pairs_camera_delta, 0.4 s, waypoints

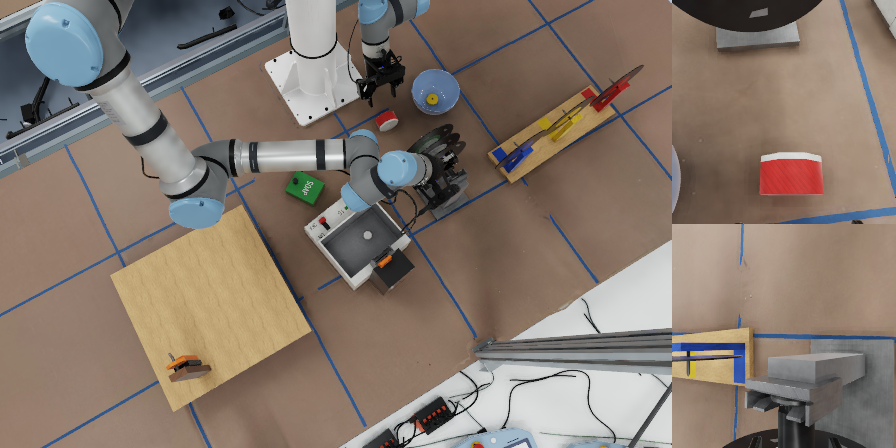R 292 -143 1334, 49 -5 87, -70 57 43, 50. L 142 -380 1501, 16 57 80, -91 40 -10, 75. Camera 1445, 0 -26 -97

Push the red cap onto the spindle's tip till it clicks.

R: position x=+1 y=-3 z=+3 rotation rx=+0.2 ry=+0.1 rz=-0.3 grip=+1 | L: position x=+16 y=+46 z=+41 rotation rx=-0.6 ry=+0.0 rz=+0.1 grip=+1
